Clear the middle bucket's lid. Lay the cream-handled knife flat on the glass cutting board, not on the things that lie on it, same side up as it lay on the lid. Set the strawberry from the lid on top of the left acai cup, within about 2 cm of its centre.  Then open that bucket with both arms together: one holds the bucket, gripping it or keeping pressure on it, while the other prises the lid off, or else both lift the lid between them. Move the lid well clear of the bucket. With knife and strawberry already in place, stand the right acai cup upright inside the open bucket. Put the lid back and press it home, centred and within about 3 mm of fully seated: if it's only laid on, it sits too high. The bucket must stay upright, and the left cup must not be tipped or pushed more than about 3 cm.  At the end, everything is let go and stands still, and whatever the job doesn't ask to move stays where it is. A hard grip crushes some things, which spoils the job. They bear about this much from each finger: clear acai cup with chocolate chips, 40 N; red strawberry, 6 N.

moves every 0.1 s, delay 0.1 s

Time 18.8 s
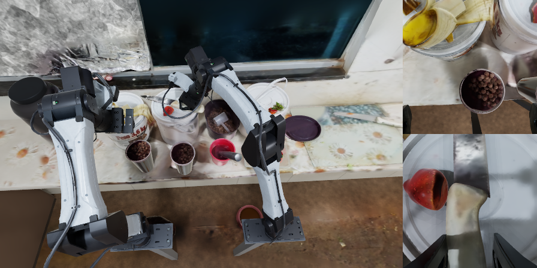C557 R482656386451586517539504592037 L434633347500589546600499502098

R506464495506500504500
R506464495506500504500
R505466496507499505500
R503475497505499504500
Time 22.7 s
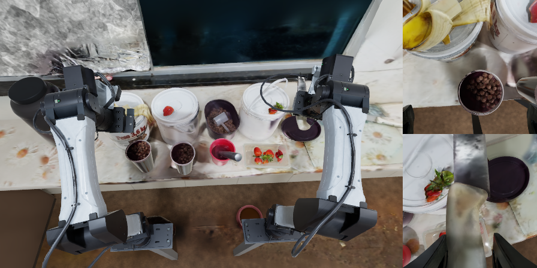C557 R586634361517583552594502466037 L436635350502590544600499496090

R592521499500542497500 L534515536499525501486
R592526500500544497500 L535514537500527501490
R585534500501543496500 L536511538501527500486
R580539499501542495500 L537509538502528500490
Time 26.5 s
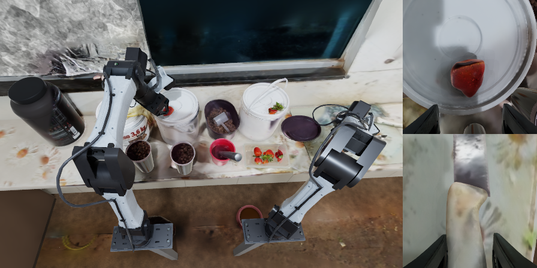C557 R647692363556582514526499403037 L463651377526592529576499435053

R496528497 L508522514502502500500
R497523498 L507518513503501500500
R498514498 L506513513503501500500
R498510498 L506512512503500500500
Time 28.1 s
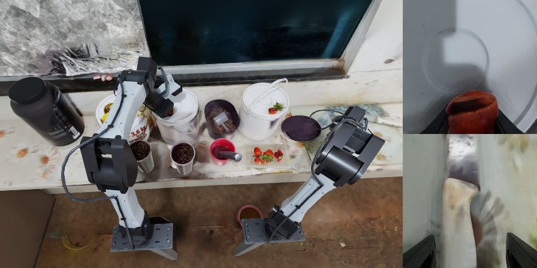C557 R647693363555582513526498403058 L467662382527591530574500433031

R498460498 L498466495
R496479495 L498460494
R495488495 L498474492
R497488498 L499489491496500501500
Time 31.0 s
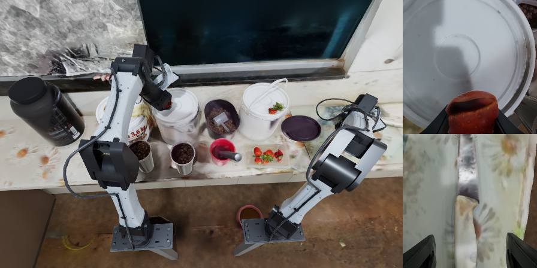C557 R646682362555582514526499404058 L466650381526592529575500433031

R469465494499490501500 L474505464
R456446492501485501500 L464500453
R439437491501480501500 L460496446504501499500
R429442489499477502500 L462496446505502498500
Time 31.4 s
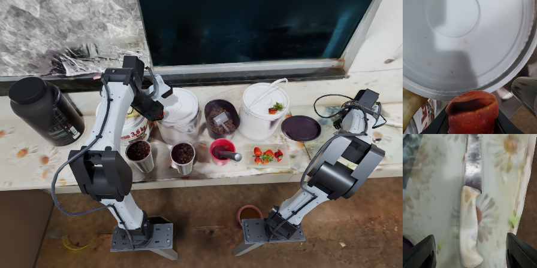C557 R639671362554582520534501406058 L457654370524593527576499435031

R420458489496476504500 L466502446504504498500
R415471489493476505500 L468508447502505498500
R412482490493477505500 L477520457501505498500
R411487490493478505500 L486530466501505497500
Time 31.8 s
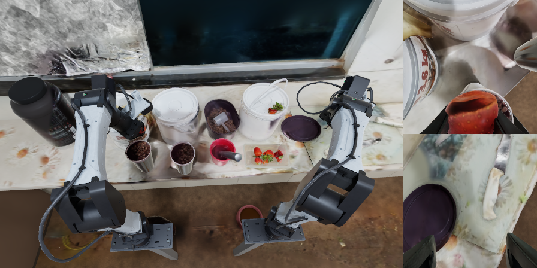C557 R615654361547581535556503417058 L444655354523592530578501437031

R411491490495480504500 L496534478501506497500
R413494490495482504500 L499532488503505497500
R416496490495484503500 L501523497504504498500
R420495490496485502500 L502518499505503498500
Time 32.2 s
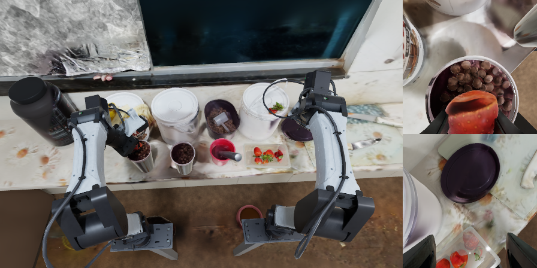C557 R584649362533583544577504436058 L440667346525593526576498435031

R423492493498486501500 L503508500505502498500
R425486497500487500500 L503503499504501498500
R427487505500488500500 L503499498503501498516
R428493512499488499500 L504499497502500498516
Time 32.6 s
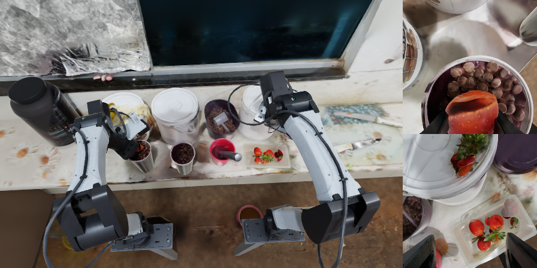C557 R551646362517585550591506458058 L440670347525593528575500433037

R433499518499488499500 L504500495502500497509
R437501522500488499500 L505500494
R441500528501487499500 L504489495
R441500534502486500500 L503478497
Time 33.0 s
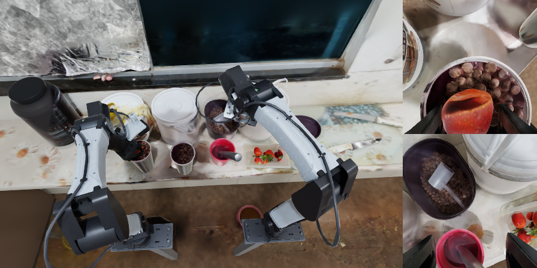C557 R529647367509586550596506472058 L441670346526592530575501433046

R441502540502485501500 L508467508502499497489
R440504543502483501500 L514461518505497495489
R440505544501482502500 L525476532508494490472
R440506544501481502500 L534493543510492486477
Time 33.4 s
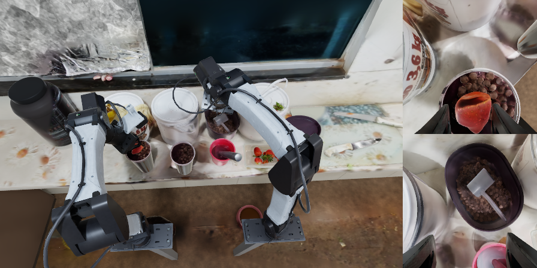C557 R511649380501586551599507486058 L442660350527589537575504435031

R449505536501483501500 L534508547511490485475
R458505527501485500500 L529515547512490485486
R475504512500489499500 L521519541512492488500
R488502502499493499500 L516520537512494490500
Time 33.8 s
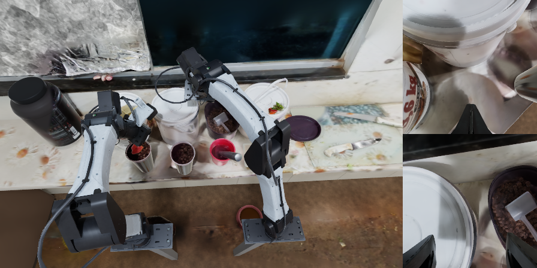C557 R494650393491585552599510501058 L452664361536580548580500440000

R496502497498496498500 L513521532511496492500
R498501497499497498500 L511522528511498493500
R498501498499497498500 L508513522509499495500
R498504498499497498500 L506504517507499497500
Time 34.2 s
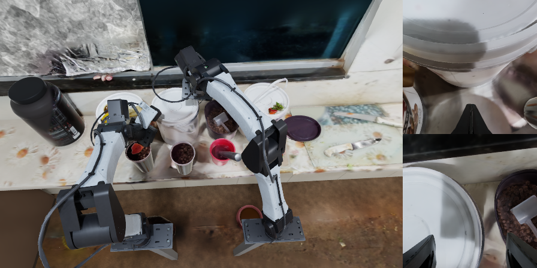C557 R493650393490585552599510503058 L455671366539575554582499443000

R498503498499498499500 L504496514506500498500
R498503499 L504497510503500499500
R499503500 L504500506
R500503500 L503501505
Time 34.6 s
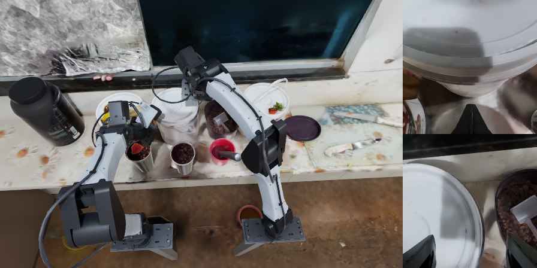C557 R493650392490585551599509505058 L455671369540572558582500443000

R500502500 L502501504
L501500503
L501499502
hold
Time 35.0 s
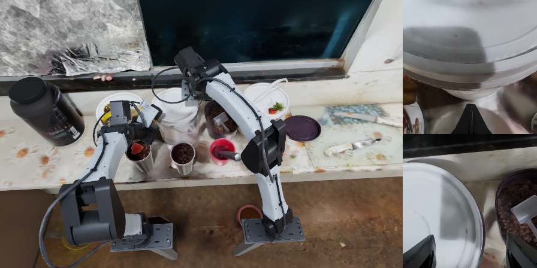C557 R493651392490585551599509505058 L456671370540571557582500443000

hold
hold
hold
hold
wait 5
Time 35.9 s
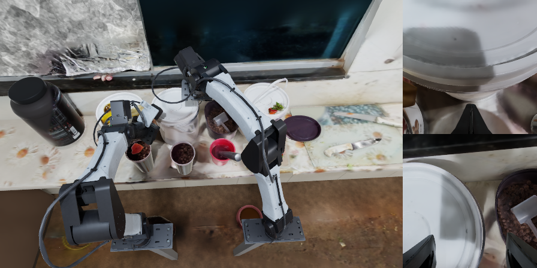C557 R493651392490585551599509505058 L456671370540571558582500443000

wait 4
R501511502 L502502503
R501522504 L505503507
R501524504 L507502510502500500500
R500509507504500503500 L506499512504500499500
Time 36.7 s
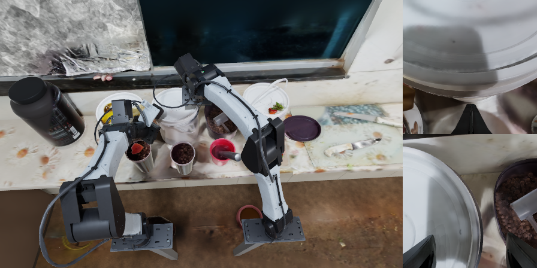C557 R493660391493588546600505505058 L457672371540572557582500443000

R498495508507500505500 L503497510504500499500
R499500505504499503500 L501498507503500499500
R501503499501499501500 L501498505
R503507496498499499500 L501497505
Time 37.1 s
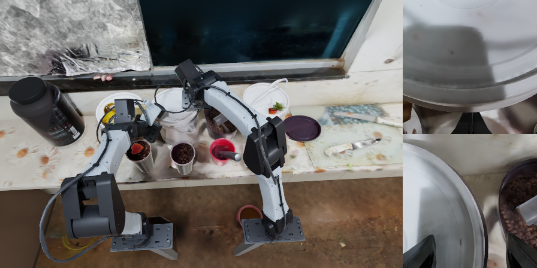C557 R492663393490586550600508505058 L458672372540571557582500443000

R504507494497499498500 L501497505503500499500
R505507494496499498500 L501497505
R505507494496499498460 L501497505503500499500
R506508494496499498460 L501497505503500500500
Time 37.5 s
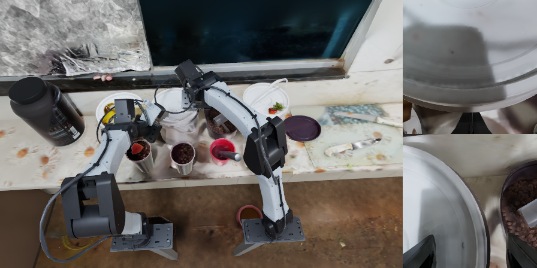C557 R492663393489586550599509505049 L458672372540571557582500443000

R507508493496499496462 L501497504503500500500
R504509493496499497479 L501497503
R504509493496499497480 L501497503
R504509493496499497480 L501497503
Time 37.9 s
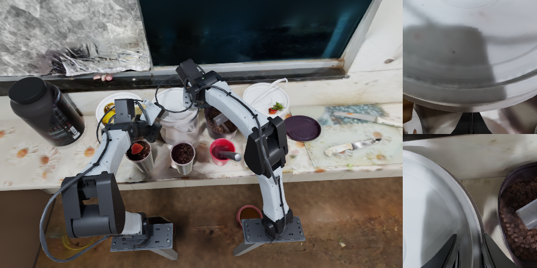C557 R493662394490585551600509504021 L458672373540571558582500443000

R504509493496499498490 L501497503
R504509493496499498490 L501497503
R504509494496499498490 L501497503
R504508494496499497490 L501497503
R504508494496499497490 L501497503
R504508494496499497490 L501497503
R504508495496499497490 L501497503
R504508494496499497490 L501497503
R504508494496499497490 L501497503
R504508494496499497490 L501497503
R503503497498500499490 L501498503
R502498499500500500490 L501499503
R500493501501500501490 L501499503
R500488503503500501490 L501499503
R500483502 L501499503
R499478502 L501499503
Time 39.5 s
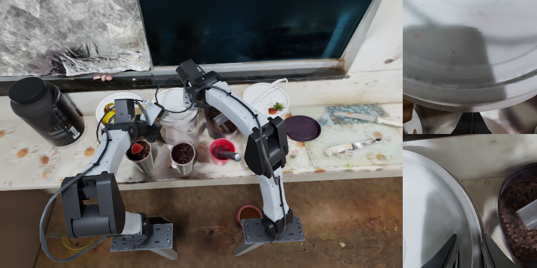C557 R493662394490585551600509505021 L458672373540571558582500443000

R500474499500500501490 L501499503
R500470497499500500490 L501499502
R500472497
R500476498
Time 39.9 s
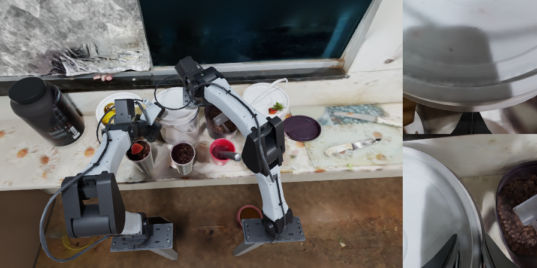C557 R493659393491587548600507505020 L458672374540570559582501443000

R500483499502500502490
R500486499502500502490
R500486499502500502490
R500486499
R499486499502500502490
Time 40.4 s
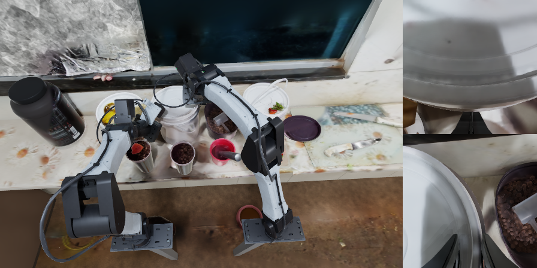C557 R493658393491587548600507505020 L458672374540570559582501443000

R499488500
R498489503504500502490 L502500499
R498491504504500502490 L501500499
R498492504504500502490
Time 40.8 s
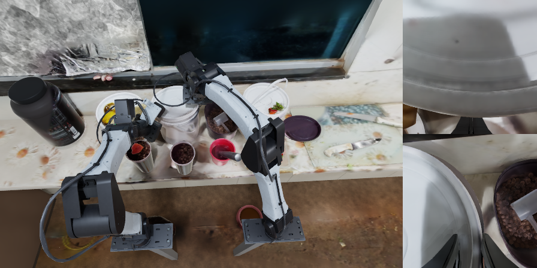C557 R493657392491588547600507505020 L458672374540570560582502443000

R498492504504501502490
R498492504504500502490
R499493502503500501490 L501500499
R500495501
R501498500
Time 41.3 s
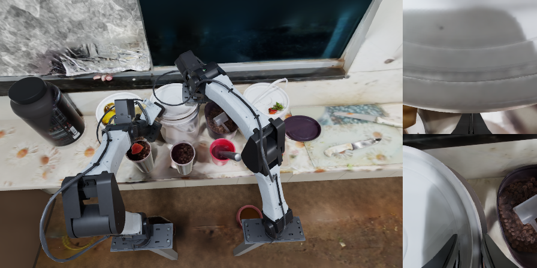C557 R492654393489586550599510505020 L458672374540570560582502443000

R501501500
R502503500
R502504500
R502504499
R501503500
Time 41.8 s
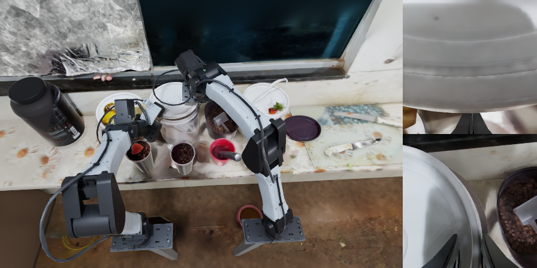C557 R493654393489586550599509505020 L458672374540570560582502443000

hold
hold
hold
R511499498 L496495491498500500514
R523497497 L491490484496499500506
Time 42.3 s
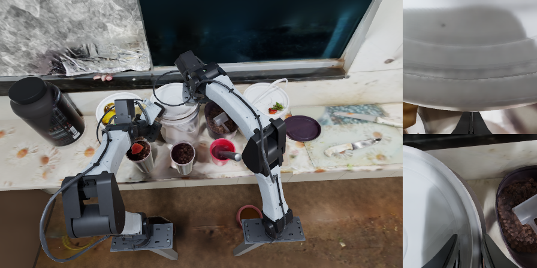C557 R493655393490586550599508506020 L458672374540570560582502443003

R542495493 L487474477493496502510
R554489494 L483460472489493504505
R561486491501500503490 L488459460485489507527
R558486487502499503490 L495468448481485509522
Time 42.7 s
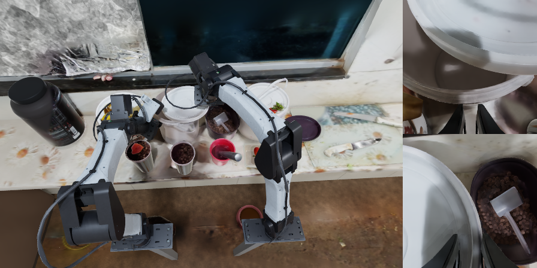C557 R510654389493587549600506503020 L457659372539569561583503444023

R554489477501497503490 L509497432475483509533
R551492470500496503490 L519515427473482509522
R549492462500496503490 L520524427473480510533
R547491458500496503490 L516527429474478511522
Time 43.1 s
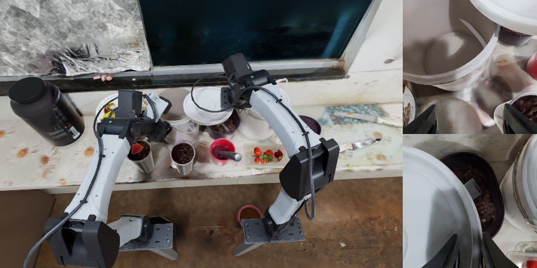C557 R528650382493586551600507502020 L468653358533577555586501448060

R545492453499496502490 L509531434475476513533
R544493451498496502490 L503532439477475514522
R543498449497495502490 L490538455482477513512
R541501448495495502490 L480541469487481512500
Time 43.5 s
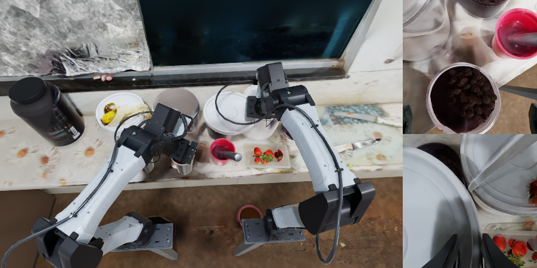C557 R546644368494584555600507501020 L483658340526587543589495455097

R531504455494494502490 L471532483492484511500
R521505463494494502490 L474517490496488510500
R506509477493493503490 L479505495499492508500
R498511487493494504490 L480504494499494507500
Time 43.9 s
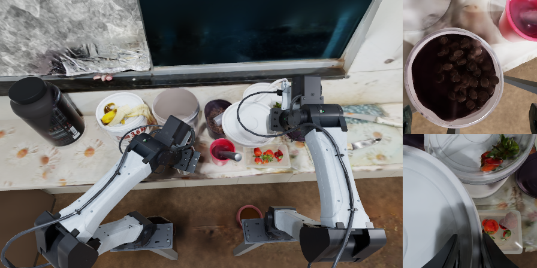C557 R560642355495583555600506501020 L482666336519591538594495465098

R493511494494495504490 L480504493498495508500
R493510497495496504490 L479505493497495508500
R495509498495498504490 L481506492497496508500
R495509498495498504490 L485506492496497506500
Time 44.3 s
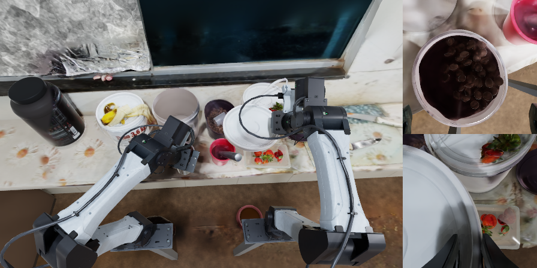C557 R560642353493584554600506504020 L480666336515591540595498468098

R496508499496499504490 L489505493497498504500
R497507499497499503490 L494504495497499503500
R498504500 L497503498
hold
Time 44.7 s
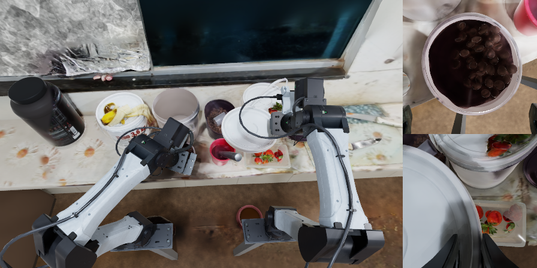C557 R559644353489586550599509505020 L477667334511592537595501469098

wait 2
L501500501
L501500501
L502499501
L502499501
L502499501
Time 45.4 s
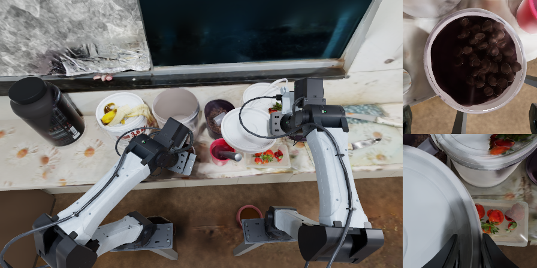C557 R559645353489586550599510506020 L477667334510592537595502469098

L502498501
L502498501
L502498501
L501498501
L501498501
L501498501
L501498501
L501498501
L505506507
L508514513501500499500
L509521515
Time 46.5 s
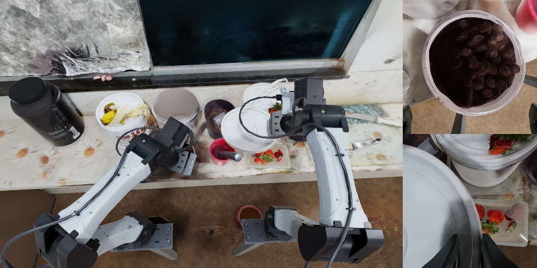C557 R559645353489586550599510506020 L478668335511592537595501469098

L506526513
L505522512
L505514514
L505508516
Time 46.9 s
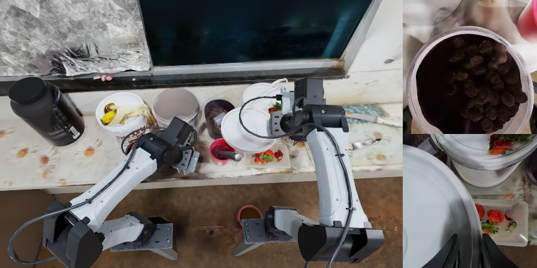C557 R559645353489586550599510506020 L480674340511592537596501470098

L505504516
L504500512
L504498508
L502499503501502500495
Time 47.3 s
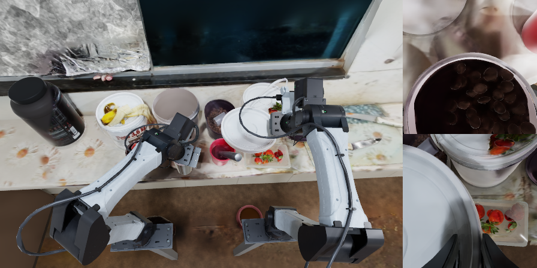C557 R559645353489586550599510506020 L481675344510592537596501471098

L501501501501501500495
L500501501501501500490
L500502500500501500490
L499502499500501501490
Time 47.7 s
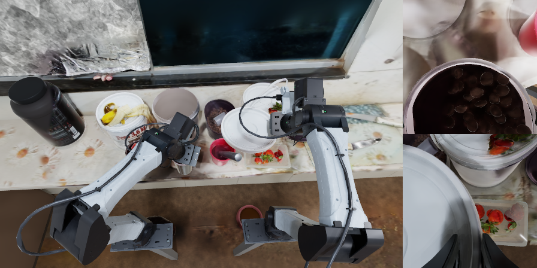C557 R559645353489586550599510505020 L481674344511592538595500470090

L499502499500501501495
L499502499500501501495
L499502499500501500495
L499491499500500500505
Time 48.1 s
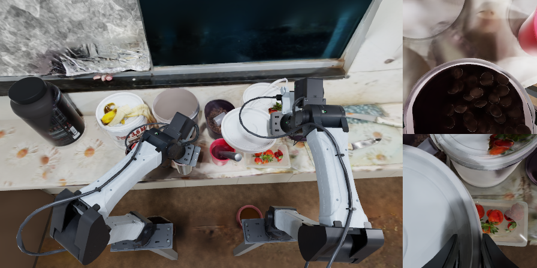C557 R559645353489586550599510505020 L481674344512592538595500469090

L499480499
L499463500
L500446503
L502431511506500497500
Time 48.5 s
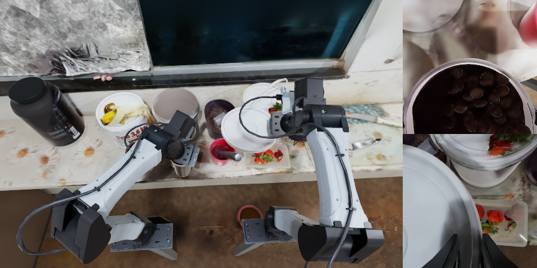C557 R559644353489586550599510505020 L480671342510594534595501469090

L501425514509500496500
L498426514509500496500
L497429513508500497500
L497431513508500497500
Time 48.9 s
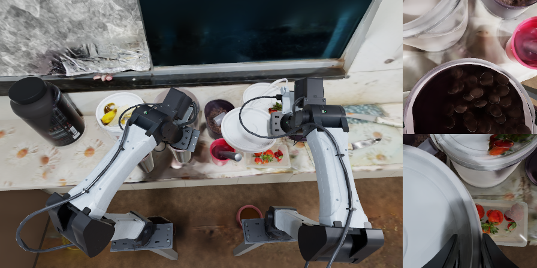C557 R559644353489586550599510505020 L481650347513591540595501469090

L497431512509501497500
L497440510508501497500
L497448508508501497500
L498467503505500498500
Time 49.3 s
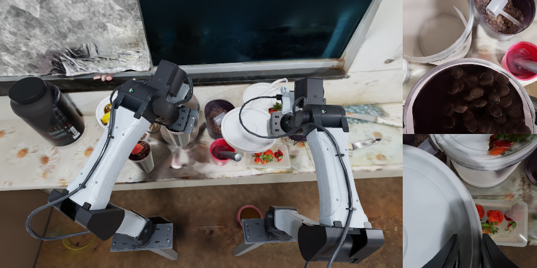C557 R559644353489586550599510505020 L480632352514588545595501468090

L500480501504500498500
L501487500504500498500
L502486502505500497500
L503484505506500496500
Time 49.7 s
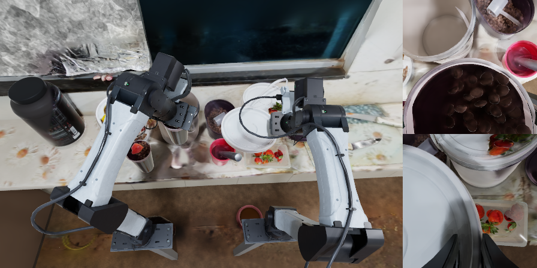C557 R559644353489586550599510505020 L479629351513589544595502467090

L504484506507499496500
L503485506507499496500
L503488505506499497500
L502490505505499497500
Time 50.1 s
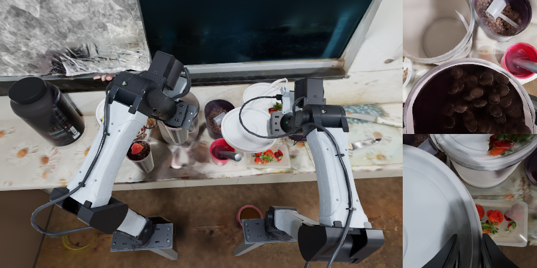C557 R559644353489586550599510505020 L479628352514588545594501467090

L502491503504500498500
L501494502503500498500
L500496501
hold
